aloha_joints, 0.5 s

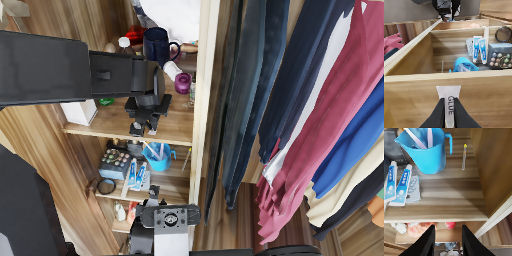R joints -4 -12 59 -96 45 -64 78, 330 51 147, 83 -17 -54, -20 -98 0, 25. L joints -33 -174 40 99 -7 -29 54, 393 50 447, 1 -5 -100, 22 97 -5, 8. Camera -85 -9 977, 66 -6 -75, -5 -100 3
[-0.567, -3.035, 0.705, 1.730, -0.126, -0.499, 0.943, 0.08, -0.062, -0.212, 1.031, -1.677, 0.784, -1.111, 1.354, 0.25]

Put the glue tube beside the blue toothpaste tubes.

[-0.615, -3.017, 0.804, 1.871, -0.594, 0.001, 1.150, 0.00, -0.062, -0.212, 1.031, -1.677, 0.784, -1.111, 1.354, 0.26]
